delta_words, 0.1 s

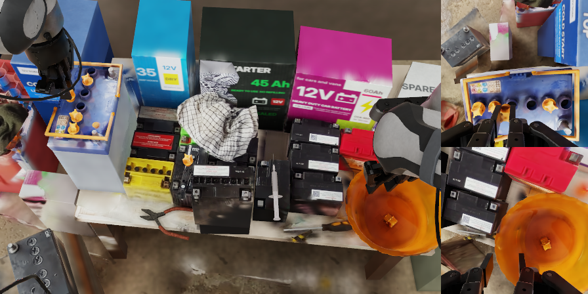R 308 879 412, -17 99 -2, 97 17 17, 36. L -309 784 576, -1 100 -2, 17 2 98, 15. Camera 1049, -1 87 49, 100 1 0

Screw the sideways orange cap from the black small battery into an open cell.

R right 31 down 33 away 2 tipaway 2 ccw 14 tipright 4 open 1 L right 10 down 26 away 2 tipaway 1 cw 1 close 15
